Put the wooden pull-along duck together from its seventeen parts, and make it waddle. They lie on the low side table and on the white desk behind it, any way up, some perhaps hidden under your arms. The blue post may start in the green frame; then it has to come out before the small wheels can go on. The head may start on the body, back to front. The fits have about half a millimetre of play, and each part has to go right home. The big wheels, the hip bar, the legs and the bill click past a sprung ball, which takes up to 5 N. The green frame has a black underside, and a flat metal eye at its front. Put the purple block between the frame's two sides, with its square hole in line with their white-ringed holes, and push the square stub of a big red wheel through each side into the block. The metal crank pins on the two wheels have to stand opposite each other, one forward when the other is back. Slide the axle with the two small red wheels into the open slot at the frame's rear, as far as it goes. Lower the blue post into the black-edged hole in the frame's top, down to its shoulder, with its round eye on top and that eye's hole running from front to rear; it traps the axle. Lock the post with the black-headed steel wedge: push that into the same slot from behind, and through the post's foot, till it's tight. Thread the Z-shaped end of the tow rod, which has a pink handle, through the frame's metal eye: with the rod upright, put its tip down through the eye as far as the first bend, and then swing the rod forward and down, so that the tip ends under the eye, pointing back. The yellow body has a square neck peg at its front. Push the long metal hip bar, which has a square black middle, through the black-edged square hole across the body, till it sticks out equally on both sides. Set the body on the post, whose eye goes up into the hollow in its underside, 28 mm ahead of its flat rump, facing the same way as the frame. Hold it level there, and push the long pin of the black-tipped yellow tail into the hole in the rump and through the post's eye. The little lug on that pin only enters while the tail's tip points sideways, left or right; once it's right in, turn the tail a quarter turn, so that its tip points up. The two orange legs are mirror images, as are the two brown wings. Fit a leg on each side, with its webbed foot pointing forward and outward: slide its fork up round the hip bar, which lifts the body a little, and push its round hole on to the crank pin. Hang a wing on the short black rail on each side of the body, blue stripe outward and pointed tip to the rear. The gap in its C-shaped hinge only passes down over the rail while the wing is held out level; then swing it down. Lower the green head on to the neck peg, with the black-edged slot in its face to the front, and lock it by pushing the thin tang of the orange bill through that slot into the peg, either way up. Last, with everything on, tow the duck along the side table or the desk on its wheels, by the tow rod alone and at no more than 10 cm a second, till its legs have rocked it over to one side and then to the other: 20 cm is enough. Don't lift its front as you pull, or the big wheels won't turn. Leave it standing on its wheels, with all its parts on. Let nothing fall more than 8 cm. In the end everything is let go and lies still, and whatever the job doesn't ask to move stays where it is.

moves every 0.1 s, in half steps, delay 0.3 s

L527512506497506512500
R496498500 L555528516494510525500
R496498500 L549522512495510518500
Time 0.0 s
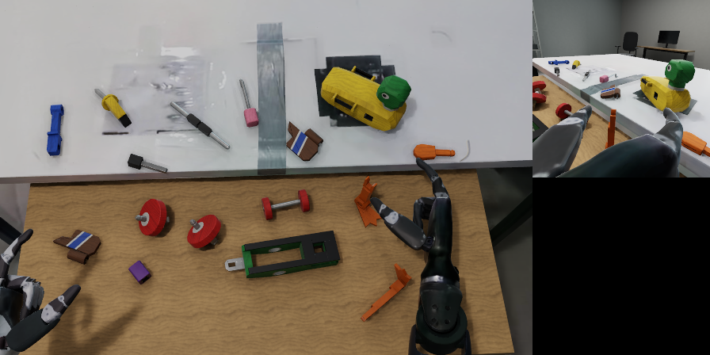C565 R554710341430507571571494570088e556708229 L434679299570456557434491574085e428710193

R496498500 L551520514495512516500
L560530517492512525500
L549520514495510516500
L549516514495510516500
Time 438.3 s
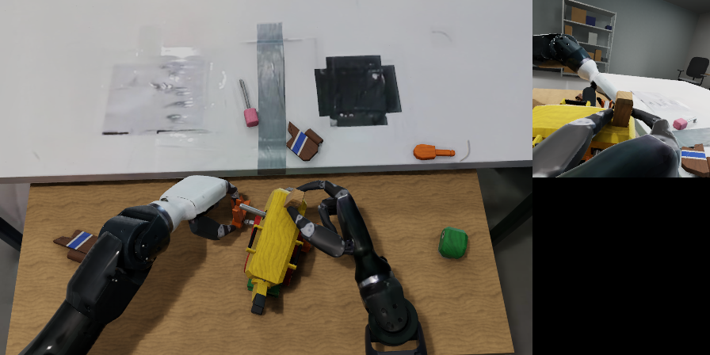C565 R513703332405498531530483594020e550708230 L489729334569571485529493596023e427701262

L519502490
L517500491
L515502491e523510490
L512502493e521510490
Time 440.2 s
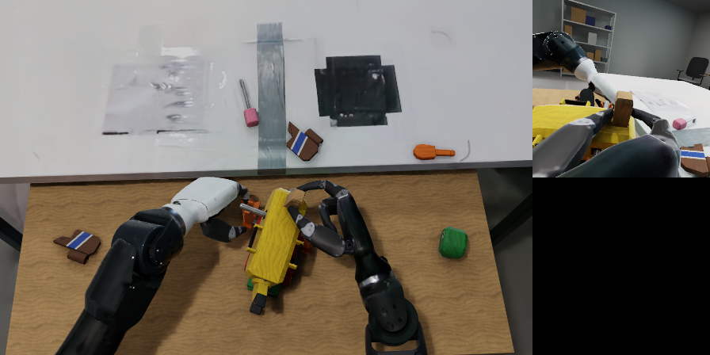C565 R513703332405498531531483594020e550708230 L494728333569571486528491596023e435704259

L517502493
L508502495
L506502498
L506502498e512504493
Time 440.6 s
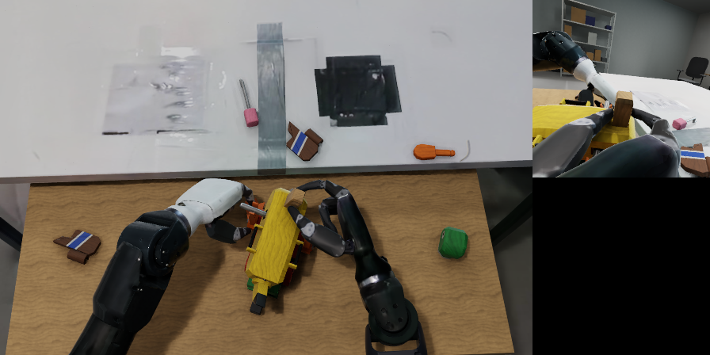C565 R513703332405498531531483594020e550708230 L495728333569571487527491596023e439705258

L506502498e512504493
L506502496
L506502496
L504502498
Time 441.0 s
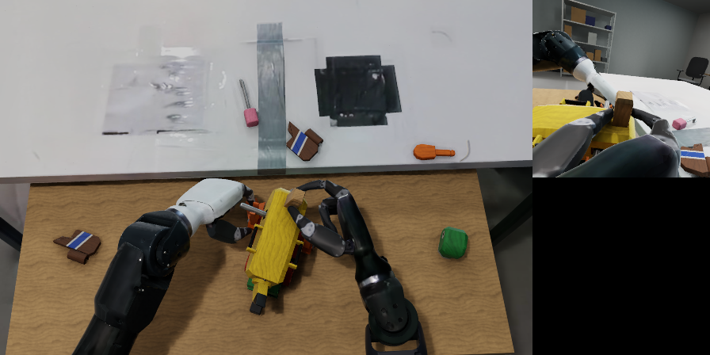C565 R513703332405498531531483594020e550708230 L495728333569571487527491596023e440705257

L504502498
L504502498
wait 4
L504500498502500500490
L510500497
L508500497
L506500498
L504502498
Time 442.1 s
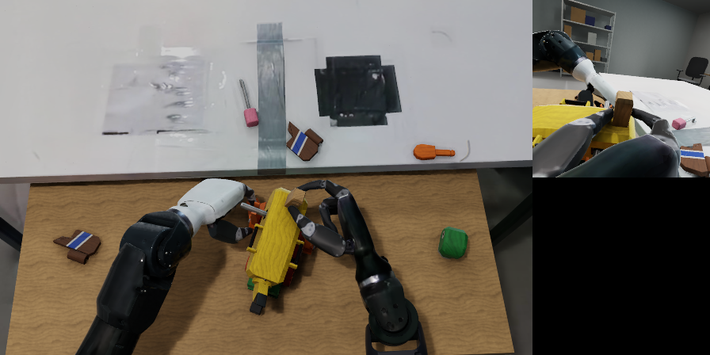C565 R513703332405498531531483594020e550708230 L496728333569571487527491596023e441705257

L504500498
L504500498
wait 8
L502500498502500498517
L502500498502500498517
L502500496500500500513
L496494504502500500505
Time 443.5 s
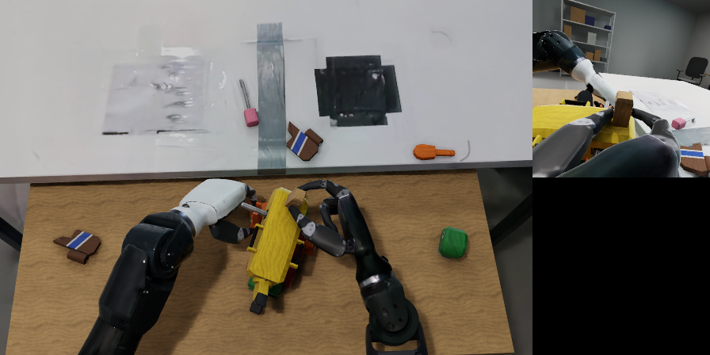C565 R514703332405498531531483594020e550708230 L497728333569571488527490596023e441706257

L494494506
L496494506
L496496504
L485484507
